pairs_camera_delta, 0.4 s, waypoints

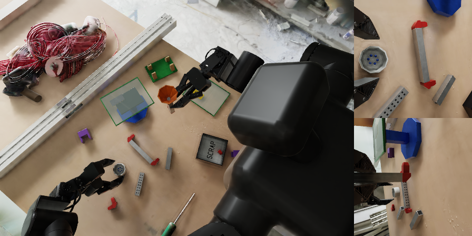R -16 -54 851, -70 61 35, 55 79 -27, 18. L -242 210 910, 46 -11 88, 58 78 -21, 67. Camera 964, 0 -27 -96

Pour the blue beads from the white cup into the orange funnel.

R: position x=+0 y=+0 z=+0 rotation rx=+0.1 ry=+0.0 rz=+0.0 grip=-18 | L: position x=+7 y=+0 z=+12 rotation rx=-0.2 ry=+0.0 rz=-0.3 grip=-39
